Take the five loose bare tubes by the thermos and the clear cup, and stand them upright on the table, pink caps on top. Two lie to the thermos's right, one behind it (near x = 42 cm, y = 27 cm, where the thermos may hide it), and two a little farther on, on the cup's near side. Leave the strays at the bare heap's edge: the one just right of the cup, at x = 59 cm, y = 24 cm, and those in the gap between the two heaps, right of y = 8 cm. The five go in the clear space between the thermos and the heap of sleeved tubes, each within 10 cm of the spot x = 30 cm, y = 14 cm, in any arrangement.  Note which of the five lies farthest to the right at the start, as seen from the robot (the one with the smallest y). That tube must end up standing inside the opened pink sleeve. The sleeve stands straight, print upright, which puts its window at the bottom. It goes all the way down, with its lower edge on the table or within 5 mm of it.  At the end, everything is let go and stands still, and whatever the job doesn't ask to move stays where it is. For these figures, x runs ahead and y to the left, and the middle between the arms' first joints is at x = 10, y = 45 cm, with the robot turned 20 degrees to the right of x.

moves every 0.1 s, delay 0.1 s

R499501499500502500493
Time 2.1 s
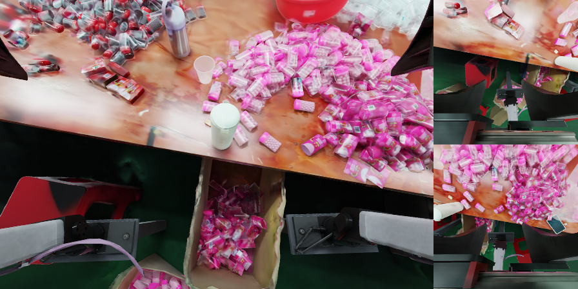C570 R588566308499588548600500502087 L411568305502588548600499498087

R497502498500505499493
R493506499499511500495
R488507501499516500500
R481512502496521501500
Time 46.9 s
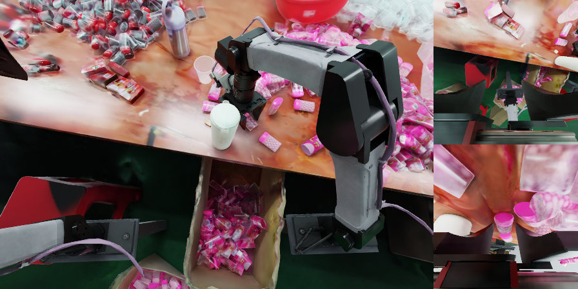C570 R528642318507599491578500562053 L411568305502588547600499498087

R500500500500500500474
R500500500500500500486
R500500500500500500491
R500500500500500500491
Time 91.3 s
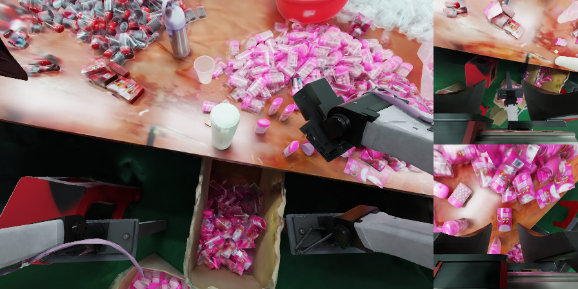C570 R578629298555577532552498414061 L411568305502588547600499498087

hold
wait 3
R497501499498498502500
R495503497496496504500
R491504499493495510500
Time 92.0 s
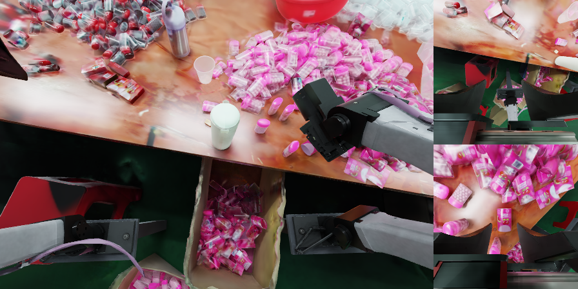C570 R578629298555577532552498414061 L411568305502588547600499498087

R487505500491494516500
R488510501489494519500
R490516500488495520500
R492519497488495518500
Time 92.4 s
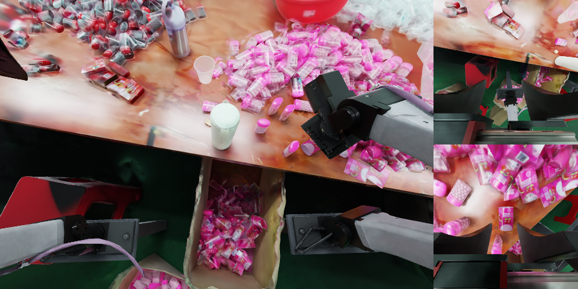C570 R578630299545585527552500414061 L411568305502588547600499498087

R492520495489495515500
R492517494490495513500
R493513493492496510500
R494512493493497508500
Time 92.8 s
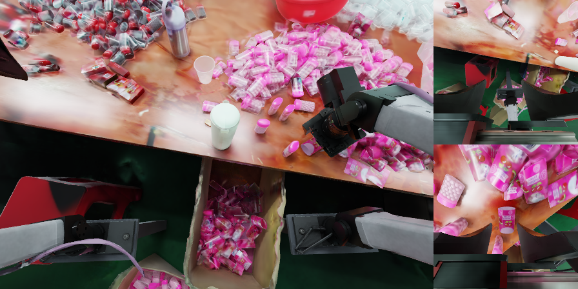C570 R578635299534592521552500414061 L411568305502588547600499498087

R495512495495498507500
R497514495494499506500
R497512493495499505500
R497511492495499504500
